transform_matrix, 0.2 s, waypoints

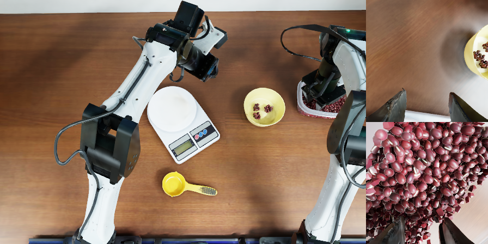R 399 -337 53, -20 -8 -98, -84 -50 22, 28. L 464 -27 139, 18 -49 -85, -66 -70 26, 42. Camera 29 35 908, 34 1 -94, 0 -100 -1
right matrix: 0.503 -0.840 -0.204 0.399 -0.864 -0.498 -0.078 -0.337 -0.037 0.215 -0.976 0.053; gripper: 0.028
left matrix: 0.728 -0.662 0.180 0.464 -0.517 -0.701 -0.490 -0.027 0.451 0.264 -0.853 0.139; gripper: 0.042

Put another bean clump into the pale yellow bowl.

right matrix: 0.494 -0.840 -0.224 0.398 -0.868 -0.492 -0.070 -0.336 -0.052 0.229 -0.972 0.043
left matrix: 0.727 -0.663 0.180 0.464 -0.517 -0.701 -0.491 -0.027 0.451 0.264 -0.852 0.139
